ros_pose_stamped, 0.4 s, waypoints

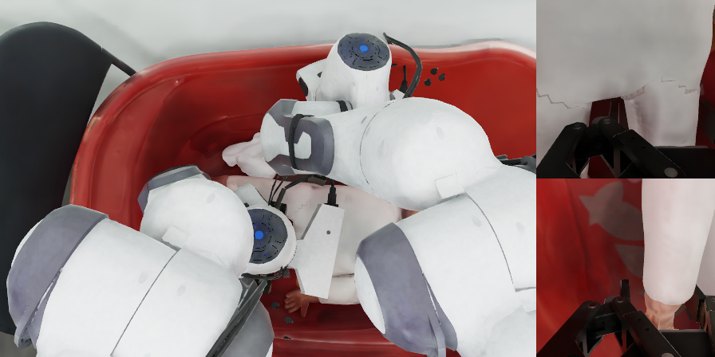R 570 -91 41, -10 9 -99, -93 34 13, 52. L 428 -4 20, 17 -6 -98, -96 22 -18, 72. Camera 156 7 1269, 30 0 -95, -1 -100 0
right_pose: {position: {x: 0.5704, y: -0.0907, z: 0.0411}, orientation: {x: 0.572, y: -0.817, z: -0.066, w: 0.018}}
right_gripper: {position: 0.0524}
left_pose: {position: {x: 0.4281, y: -0.0042, z: 0.0199}, orientation: {x: -0.620, y: 0.779, z: -0.078, w: 0.047}}
left_gripper: {position: 0.0721}

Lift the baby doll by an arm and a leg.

right_pose: {position: {x: 0.5673, y: -0.0899, z: 0.0404}, orientation: {x: 0.572, y: -0.817, z: -0.068, w: 0.019}}
right_gripper: {position: 0.0520}
left_pose: {position: {x: 0.4300, y: -0.0044, z: 0.0194}, orientation: {x: -0.621, y: 0.778, z: -0.080, w: 0.048}}
left_gripper: {position: 0.0724}
